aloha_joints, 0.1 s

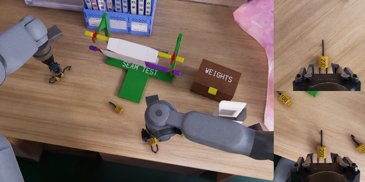R joints 15 67 -71 104 160 -32 76, 375 -7 46, 3 2 -100, 41 -91 0, 44. L joints -45 -55 139 -63 -95 35 40, 559 429 45, 3 -2 -100, -59 -81 0, 44. Camera 92 -6 1163, 38 8 -92, 21 -98 0
[-0.783, -0.964, 2.427, -1.093, -1.662, 0.605, 0.697, 0.43, 0.264, 1.168, -1.235, 1.819, 2.789, -0.558, 1.323, 0.43]

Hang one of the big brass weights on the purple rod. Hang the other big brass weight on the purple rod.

[-0.744, -0.979, 2.435, -1.073, -1.699, 0.585, 0.678, 0.43, 0.264, 1.168, -1.235, 1.819, 2.789, -0.558, 1.323, 0.44]
